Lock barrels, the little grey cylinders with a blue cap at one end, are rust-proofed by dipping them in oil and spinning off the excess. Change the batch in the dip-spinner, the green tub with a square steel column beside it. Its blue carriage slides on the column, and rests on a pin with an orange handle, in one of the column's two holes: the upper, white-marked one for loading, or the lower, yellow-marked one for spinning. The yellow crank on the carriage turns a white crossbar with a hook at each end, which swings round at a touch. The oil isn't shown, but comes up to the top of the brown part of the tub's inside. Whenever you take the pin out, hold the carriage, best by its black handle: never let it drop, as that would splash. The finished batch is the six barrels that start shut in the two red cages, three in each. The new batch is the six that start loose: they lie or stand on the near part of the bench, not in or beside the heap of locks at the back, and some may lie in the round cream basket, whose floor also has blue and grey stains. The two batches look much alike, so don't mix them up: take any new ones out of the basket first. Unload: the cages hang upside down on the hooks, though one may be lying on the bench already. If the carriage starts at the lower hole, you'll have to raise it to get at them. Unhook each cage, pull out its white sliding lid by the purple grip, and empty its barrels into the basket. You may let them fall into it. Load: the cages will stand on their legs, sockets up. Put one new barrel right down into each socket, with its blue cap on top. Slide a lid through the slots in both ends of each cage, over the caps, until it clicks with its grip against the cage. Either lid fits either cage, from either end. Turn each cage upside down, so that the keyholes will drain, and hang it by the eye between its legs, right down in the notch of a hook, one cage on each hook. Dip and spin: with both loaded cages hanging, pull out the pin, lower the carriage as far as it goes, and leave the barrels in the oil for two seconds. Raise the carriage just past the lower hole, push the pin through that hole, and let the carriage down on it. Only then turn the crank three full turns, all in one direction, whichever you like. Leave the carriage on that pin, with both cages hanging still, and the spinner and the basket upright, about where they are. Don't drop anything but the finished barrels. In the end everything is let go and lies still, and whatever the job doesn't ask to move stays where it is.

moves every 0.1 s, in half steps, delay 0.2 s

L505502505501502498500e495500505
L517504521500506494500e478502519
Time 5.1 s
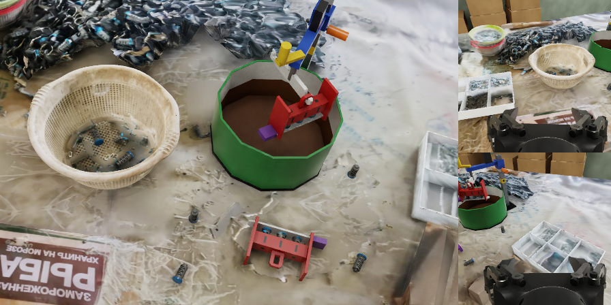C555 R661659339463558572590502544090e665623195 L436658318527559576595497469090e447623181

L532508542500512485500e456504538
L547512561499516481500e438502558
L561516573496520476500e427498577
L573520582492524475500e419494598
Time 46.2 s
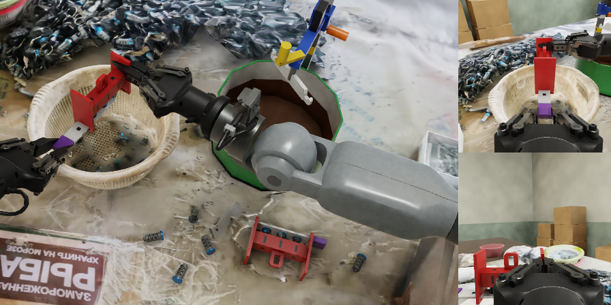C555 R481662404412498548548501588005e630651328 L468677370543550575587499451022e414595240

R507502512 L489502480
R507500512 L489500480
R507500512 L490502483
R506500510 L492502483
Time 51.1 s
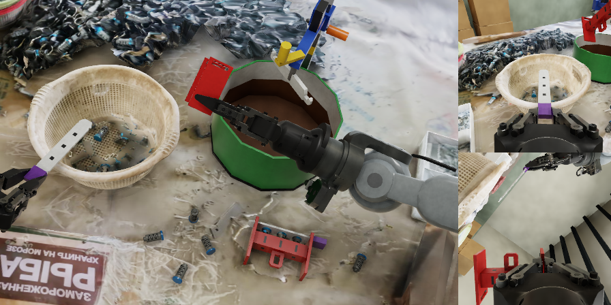C555 R513647377406476524498433425005e661639317 L460678357543551575587499451022e419575240

hold
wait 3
R512500495505498497496e507494496
R546500475520496495496e533478480
R589502450536490489496e561458459
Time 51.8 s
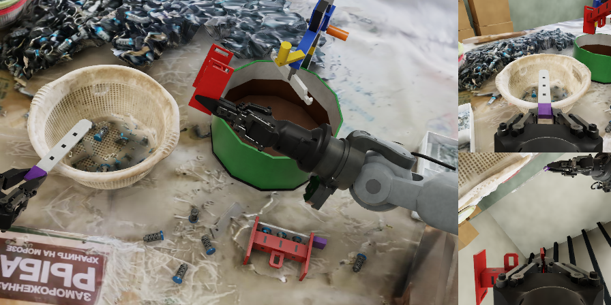C555 R513648377406477524492447416005e662637317 L460678357543551575587499451022e419575240

R625518423547484482496e582442436
R647532404552482477496e590432417
R653548391549480472496e586430408
R645554389541478472496e572434406
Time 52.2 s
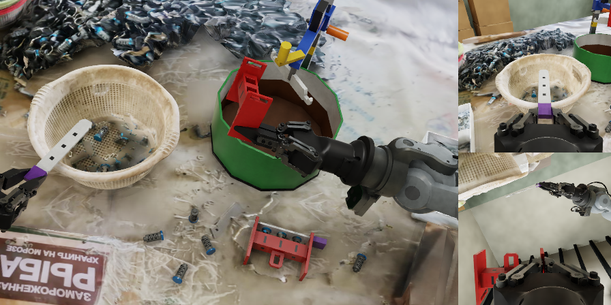C555 R531649363402480507498473404005e673630309 L460678357543551575587499451022e419575240

R621548407529482477496e554448419
R580534443517490484496e532468445
R535512479506496493496e513486475
R507500496
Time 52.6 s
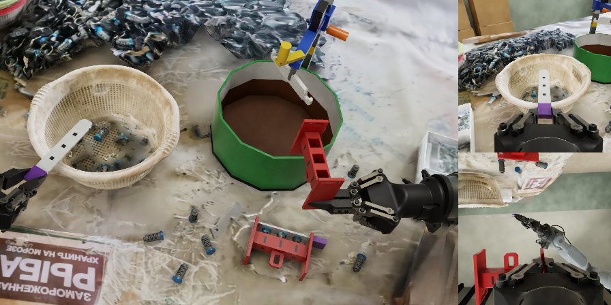C555 R556659342401498489511498401005e685619294 L460678357543551575587499451022e419575240

hold
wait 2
L603504473502524486490e489534501
L784488405509568459490e472596503
L731484417507554467490e479578502
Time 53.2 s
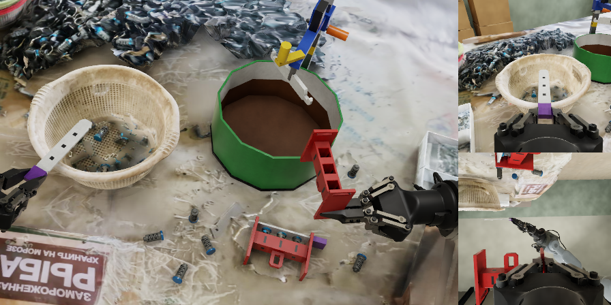C555 R558660340401500488512500401005e686617291 L464678356546550573586498448022e418577240

L671468423508540473490e487560501
L584478461508522488490e494532500
L543490479502508492490
hold
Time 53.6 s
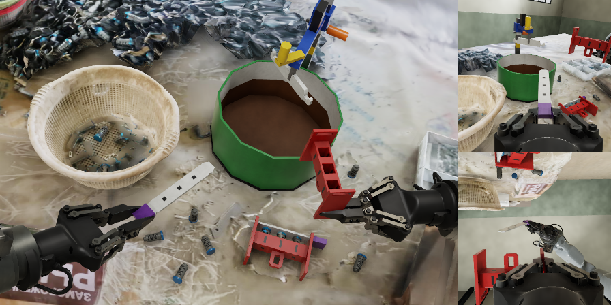C555 R558660340401500488512500401005e686617291 L504674341577533554561486422022e415589240

hold
hold
hold
L506512493499504502490e499508502
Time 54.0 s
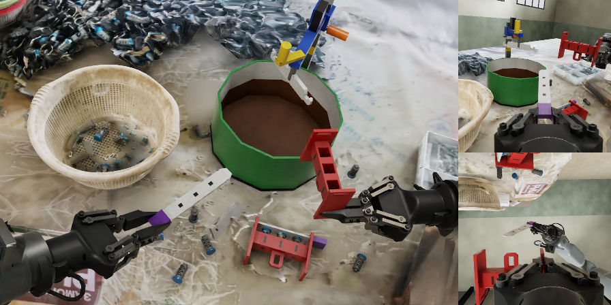C555 R558660340401500488512500401005e686617291 L507673339578532553559486421022e414592240

L523536475498510508490e495530503
L543566458496518513490e493558502
L554584447496522515490e494580500
L554592447499522518490e497592495
L547590451501518519490e503592488
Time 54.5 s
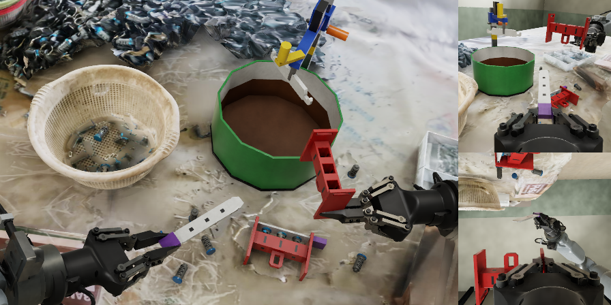C555 R558660340401500488512500401005e686617291 L513683333580539545552489416022e414599240

L535578464503512519490e509584484
L521562477502506515490e510568480
L512536487502504509490e508542488
L504514495e504516495
